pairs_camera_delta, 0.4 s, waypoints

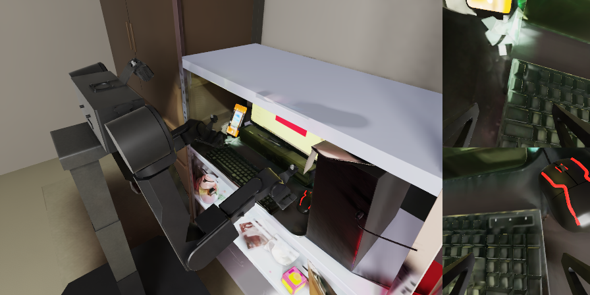R 220 172 979, 38 39 84, 56 63 -54, 100. L -29 -19 1256, 51 44 74, 73 23 -64, 86. Camera 751, 0 -83 -56

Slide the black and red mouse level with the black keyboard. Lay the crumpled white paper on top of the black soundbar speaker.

R: position x=+91 y=-13 z=-18 rotation rx=-8.7 ry=+8.6 rz=-8.1 grip=-1 | L: position x=-2 y=-57 z=+65 rotation rx=+10.0 ry=-23.4 rz=-13.1 grip=-26
